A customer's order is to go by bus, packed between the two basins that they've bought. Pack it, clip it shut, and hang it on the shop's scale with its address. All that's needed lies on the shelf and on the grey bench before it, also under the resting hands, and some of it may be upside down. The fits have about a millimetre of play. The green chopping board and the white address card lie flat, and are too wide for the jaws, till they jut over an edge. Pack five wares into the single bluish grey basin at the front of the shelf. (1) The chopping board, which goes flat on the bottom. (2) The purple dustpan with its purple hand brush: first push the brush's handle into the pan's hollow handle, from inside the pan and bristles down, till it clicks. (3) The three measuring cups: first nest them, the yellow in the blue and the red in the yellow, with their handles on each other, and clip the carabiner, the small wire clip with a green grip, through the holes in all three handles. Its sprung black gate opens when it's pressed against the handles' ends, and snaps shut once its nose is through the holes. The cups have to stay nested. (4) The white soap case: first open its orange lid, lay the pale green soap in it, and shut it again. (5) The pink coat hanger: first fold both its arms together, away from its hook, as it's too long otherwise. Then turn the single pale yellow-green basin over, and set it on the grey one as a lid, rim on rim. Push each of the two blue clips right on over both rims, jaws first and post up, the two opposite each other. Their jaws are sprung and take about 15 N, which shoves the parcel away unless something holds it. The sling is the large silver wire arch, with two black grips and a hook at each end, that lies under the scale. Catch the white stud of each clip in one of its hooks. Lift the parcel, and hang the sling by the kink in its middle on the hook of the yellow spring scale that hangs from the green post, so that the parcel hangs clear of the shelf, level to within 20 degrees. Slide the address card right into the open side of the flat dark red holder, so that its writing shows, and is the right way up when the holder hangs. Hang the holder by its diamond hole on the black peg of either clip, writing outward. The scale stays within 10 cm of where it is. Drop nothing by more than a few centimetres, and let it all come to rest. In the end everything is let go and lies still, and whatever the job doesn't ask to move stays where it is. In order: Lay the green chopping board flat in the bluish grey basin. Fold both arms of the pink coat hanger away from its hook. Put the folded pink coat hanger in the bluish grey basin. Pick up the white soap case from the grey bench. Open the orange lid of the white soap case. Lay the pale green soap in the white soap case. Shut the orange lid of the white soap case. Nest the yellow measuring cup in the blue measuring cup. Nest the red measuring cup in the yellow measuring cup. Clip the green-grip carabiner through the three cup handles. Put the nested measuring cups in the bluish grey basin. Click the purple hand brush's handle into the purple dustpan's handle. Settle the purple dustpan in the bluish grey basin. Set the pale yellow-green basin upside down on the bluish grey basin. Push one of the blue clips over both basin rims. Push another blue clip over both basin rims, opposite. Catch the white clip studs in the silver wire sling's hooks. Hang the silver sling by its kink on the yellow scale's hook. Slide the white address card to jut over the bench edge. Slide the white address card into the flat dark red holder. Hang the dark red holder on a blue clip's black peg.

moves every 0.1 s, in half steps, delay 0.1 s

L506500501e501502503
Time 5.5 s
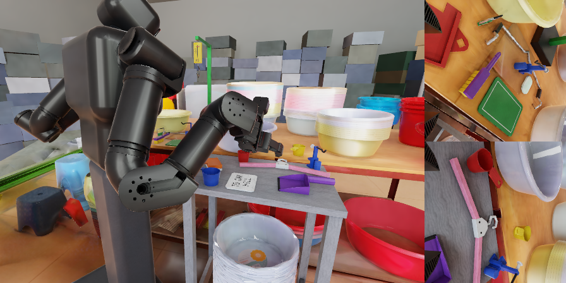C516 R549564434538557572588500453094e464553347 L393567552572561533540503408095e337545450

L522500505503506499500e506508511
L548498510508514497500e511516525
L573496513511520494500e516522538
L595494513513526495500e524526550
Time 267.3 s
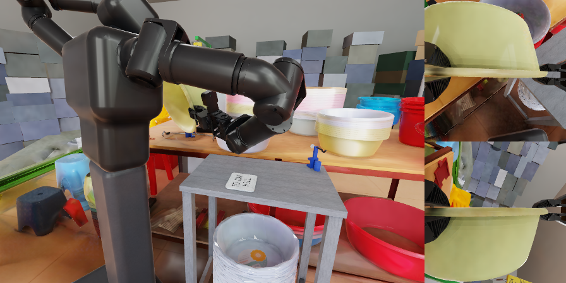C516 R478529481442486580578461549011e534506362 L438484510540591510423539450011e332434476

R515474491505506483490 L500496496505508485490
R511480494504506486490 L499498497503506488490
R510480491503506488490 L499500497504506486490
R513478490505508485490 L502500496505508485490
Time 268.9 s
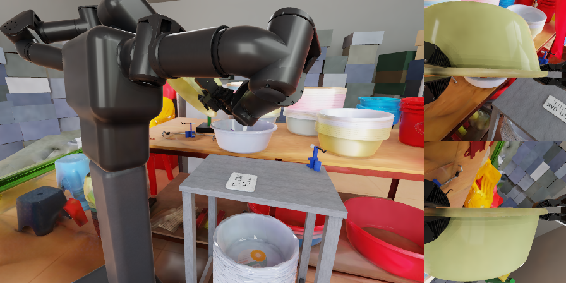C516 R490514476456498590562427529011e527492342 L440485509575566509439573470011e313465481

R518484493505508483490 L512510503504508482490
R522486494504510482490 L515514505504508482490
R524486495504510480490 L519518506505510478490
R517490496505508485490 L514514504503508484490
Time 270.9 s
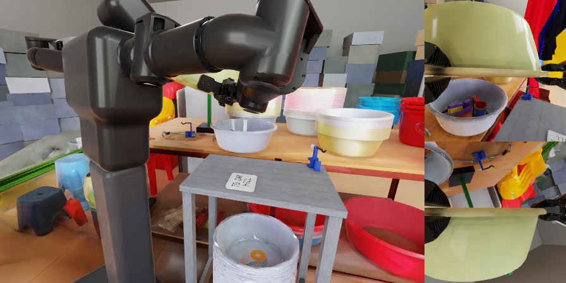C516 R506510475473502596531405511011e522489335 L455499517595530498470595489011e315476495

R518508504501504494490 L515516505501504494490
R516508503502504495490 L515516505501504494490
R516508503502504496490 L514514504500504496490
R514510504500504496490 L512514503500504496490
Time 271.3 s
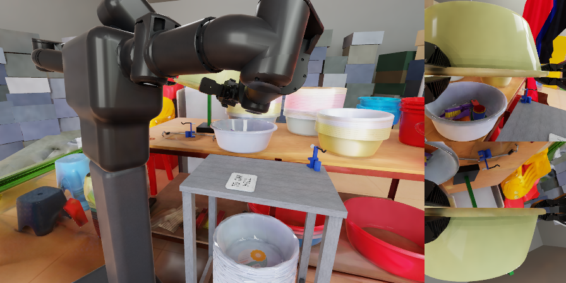C516 R508511476475502597527404509011e522489336 L458502519596526496474596490011e317477499

R514510504 L512514503
R514510502501504498490 L511512500501502498490
R514510502 L511510500502502496490
R512510503499504497490 L511510500
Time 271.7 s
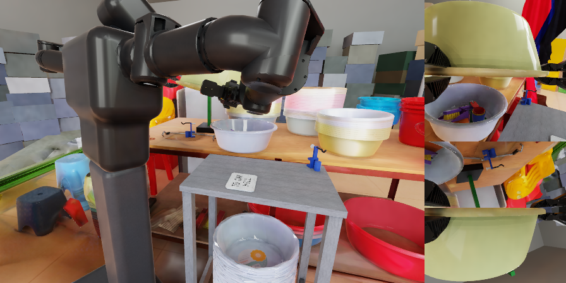C516 R510512477476502597524403508011e523489336 L460504520597524495476597491011e319478503

R512508503 L509510500501502498490
R510508502501502498490 L509508500
R510508502 L507508499501504498490
R508508501501502498490 L507506499
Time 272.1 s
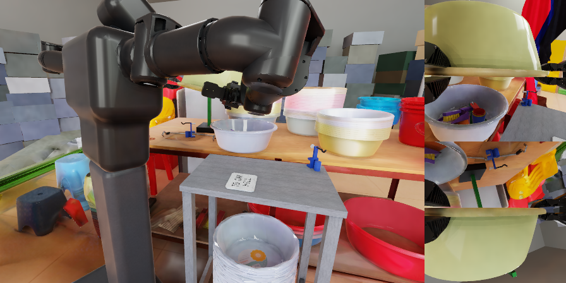C516 R511513477477502597523403507011e523490337 L462505521597522494477597492011e320479505

R509506500 L505506498501502498490
R508506501 L505506498
R508508501498504499490 L505506498
R508508501 L507506499501502498490
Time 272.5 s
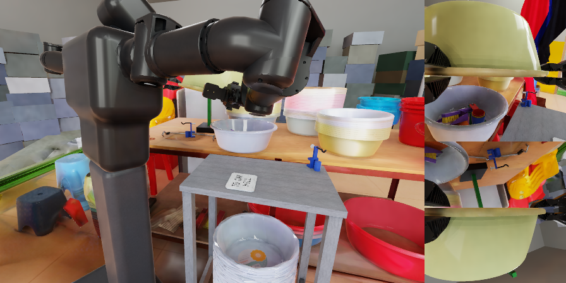C516 R512513478478501597522403507011e523490337 L462506521598521494478597492011e321480506

R509508500 L507508499
R509508500500502500490 L507508499
R508508501 L505506498501502498490
R508508501501502498490 L504506500
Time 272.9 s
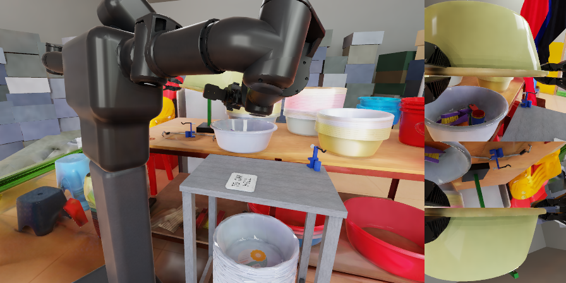C516 R513514478478502598521402506011e524490337 L464507522598520494479598492011e322481508

R508506501 L506506501
R508508501 L507506499501502498490
R506506501 L503504497
R504504500 L502504496
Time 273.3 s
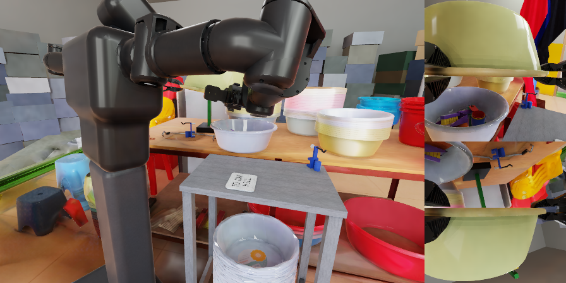C516 R514515478478501598520402506011e524490338 L464508522598519493480598493011e323481509

R504504500 L502502496
R503504499 L502502496
R503504499 L502500496
R503504499 L502500496
R503504499 L500502496
R503504499 L500502496
R503502499
R504502500
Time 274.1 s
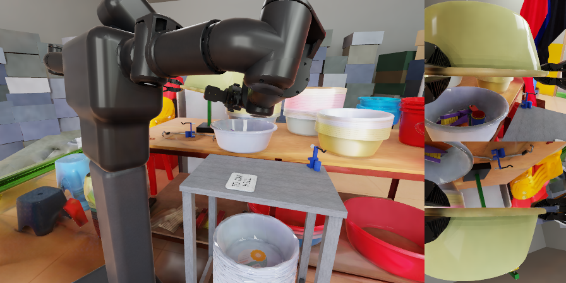C516 R514515478479501598520402506011e524490338 L464508522598519493480598493011e323482510

R504502500
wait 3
R510506502499502497490 L508506501501502498490
R517510505501504494490 L516514507502502496490
R513508506 L514514508500502496490
R513510506502502496490 L514516508
R516512507 L517518510500502496490
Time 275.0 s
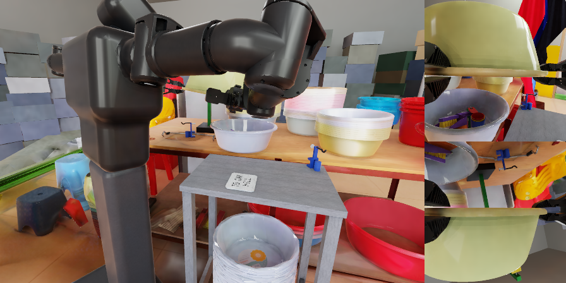C516 R516517479481501598518402505011e525490339 L467510523598516492483598494011e326483513

R513510506500502496490 L514516508
R511510505 L513516510499502497490
R514510508502502496490 L517516512502502496490
R510510507 L513514510
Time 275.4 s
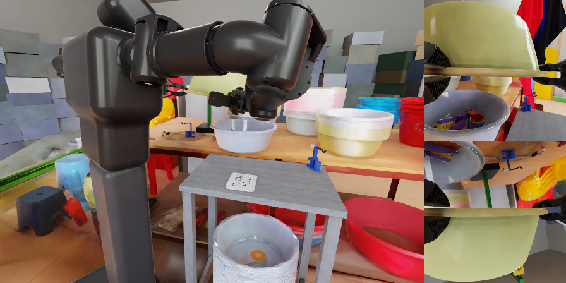C516 R519519480482501598515401504011e526491340 L470514525599513490486599495011e329486517

R511510505500502496490 L515516511501500498490
R515512506 L519518513500502496490
R510510507 L515516511
R510510507502502496490 L512516512
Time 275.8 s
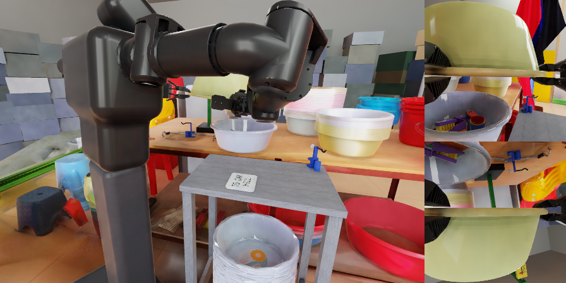C516 R522521481483502599513401504011e527492342 L473517526599511489488599496011e332488520

R512510507 L516518514502500496490
R510510507 L513516510
R510510507501500498490 L515516511
R514512508502502496490 L518518514501500498490
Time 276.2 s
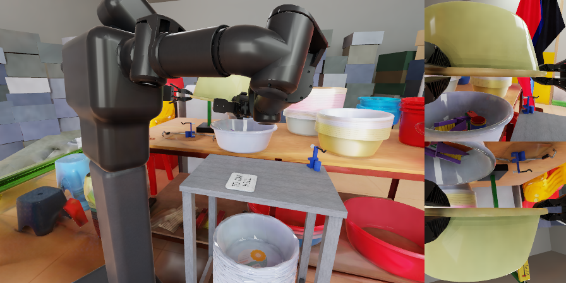C516 R525523483484501599511401503011e528492344 L476519528599510488490599497011e335490523

R510510507 L514516513
R510510507500500496490 L514516513499500497490
R514512508 L516518514502502496490
R508510506 L512516512
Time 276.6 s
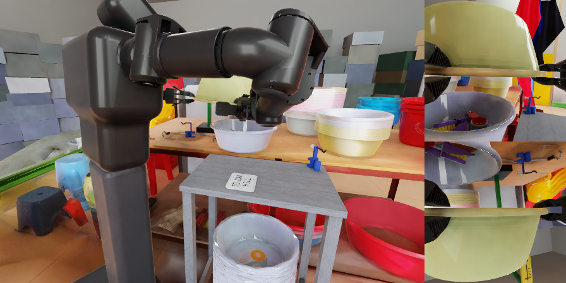C516 R528526484485501599508400502011e529493346 L479523530599507487492600497011e339493525

R508512506501500498490 L514514513
R512514507502502496490 L518518514501500498490
R510512507 L514516513
R509512509 L514516513499500497490
